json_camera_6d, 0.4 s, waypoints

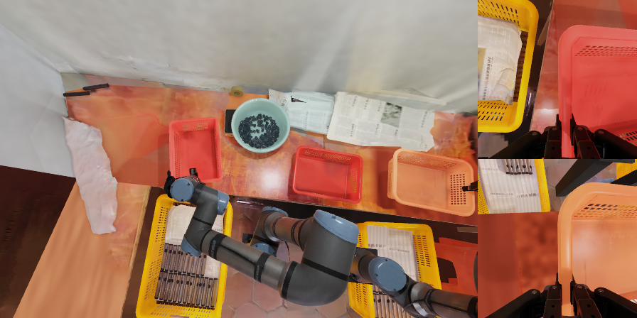R 963 127 990, -29 21 93, -94 -25 -24, 12. L -191 104 1069, -2 1 100, -10 -100 1, 13. Camera 1231, 0 -27 -96
{"right": {"position": [0.963, 0.127, 0.990], "rotation": [-0.186, 0.944, -0.273, -0.939, -0.253, -0.235], "gripper": 0.012}, "left": {"position": [-0.191, 0.104, 1.069], "rotation": [-0.995, 0.099, -0.017, -0.099, -0.995, 0.008], "gripper": 0.013}}

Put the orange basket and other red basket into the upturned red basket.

{"right": {"position": [0.963, 0.127, 0.990], "rotation": [-0.186, 0.944, -0.274, -0.938, -0.253, -0.236], "gripper": 0.000}, "left": {"position": [-0.183, 0.098, 1.011], "rotation": [-0.995, 0.099, -0.020, -0.099, -0.995, 0.004], "gripper": 0.000}}
